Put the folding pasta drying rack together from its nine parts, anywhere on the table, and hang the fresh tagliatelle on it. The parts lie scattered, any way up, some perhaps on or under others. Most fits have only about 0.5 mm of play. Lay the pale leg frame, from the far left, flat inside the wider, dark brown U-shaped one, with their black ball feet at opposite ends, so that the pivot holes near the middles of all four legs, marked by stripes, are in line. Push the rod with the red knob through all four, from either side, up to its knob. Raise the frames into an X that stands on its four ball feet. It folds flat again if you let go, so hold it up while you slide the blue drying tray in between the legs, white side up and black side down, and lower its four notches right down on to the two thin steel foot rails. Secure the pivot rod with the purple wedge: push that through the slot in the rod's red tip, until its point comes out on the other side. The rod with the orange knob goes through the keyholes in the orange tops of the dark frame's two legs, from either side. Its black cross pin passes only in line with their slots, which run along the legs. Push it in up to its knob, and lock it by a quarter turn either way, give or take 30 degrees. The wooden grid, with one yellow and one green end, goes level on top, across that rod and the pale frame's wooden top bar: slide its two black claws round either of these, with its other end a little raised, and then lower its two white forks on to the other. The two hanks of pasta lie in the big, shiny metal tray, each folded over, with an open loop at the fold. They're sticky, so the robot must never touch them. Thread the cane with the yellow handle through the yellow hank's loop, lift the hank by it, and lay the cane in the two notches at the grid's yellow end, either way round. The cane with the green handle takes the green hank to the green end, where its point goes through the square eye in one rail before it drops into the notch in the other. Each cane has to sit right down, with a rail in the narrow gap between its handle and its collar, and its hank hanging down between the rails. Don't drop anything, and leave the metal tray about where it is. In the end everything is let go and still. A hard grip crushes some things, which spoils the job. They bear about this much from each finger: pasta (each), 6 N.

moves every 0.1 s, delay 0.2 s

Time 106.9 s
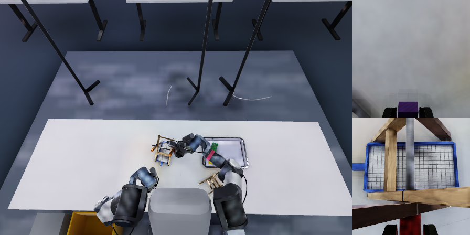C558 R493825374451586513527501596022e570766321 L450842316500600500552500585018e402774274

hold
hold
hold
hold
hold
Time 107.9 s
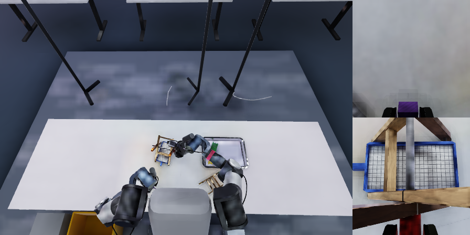C558 R493825374451586513527501596022e570766321 L449844317500600500548500587018e402775273

L500505499e496497505
L499504499
L500503499
L500503499
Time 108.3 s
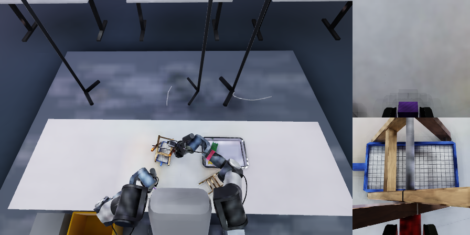C558 R493825374451586513527501596022e570766321 L449846317500600501549500587018e402774273

L500503499
L500504499
L500504499
L501503499
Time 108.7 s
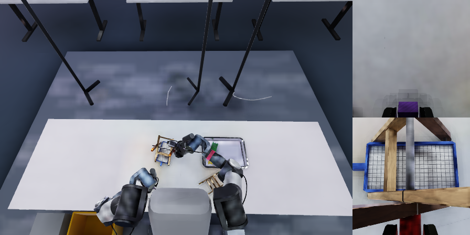C558 R493825374451586513527501596022e570766321 L449847317500600500548500588018e402774273

L501503499
L500503500
L500503500
L500503500
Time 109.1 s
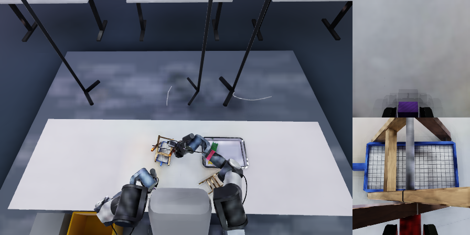C558 R493825374451586513527501596022e570766321 L449848316500600500548500588018e402775273

L501503500
L501503500
L501502500e497498504
L500502500e497498504
